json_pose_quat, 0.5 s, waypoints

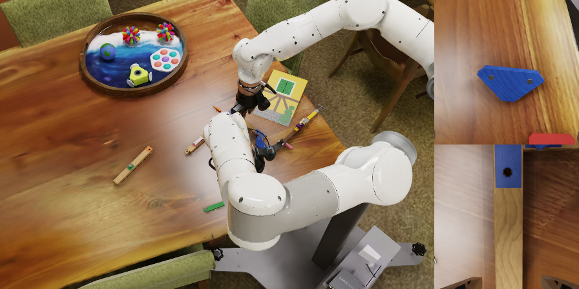R 458 57 67, 0 0 -100, -3 100 0, 31. L 254 219 101, -25 -30 -92, -82 56 4, 76. Camera -33 693 1204, 36 -36 -86, -71 -70 0
{"right": {"position": [0.458, 0.057, 0.067], "rotation": [0.002, -0.016, 1.000, -0.002], "gripper": 0.031}, "left": {"position": [0.254, 0.219, 0.101], "rotation": [0.187, 0.460, -0.865, 0.075], "gripper": 0.076}}

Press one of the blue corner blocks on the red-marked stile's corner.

{"right": {"position": [0.457, 0.057, 0.066], "rotation": [0.001, -0.016, 1.000, 0.004], "gripper": 0.032}, "left": {"position": [0.245, 0.213, 0.107], "rotation": [0.157, 0.430, -0.886, 0.076], "gripper": 0.077}}
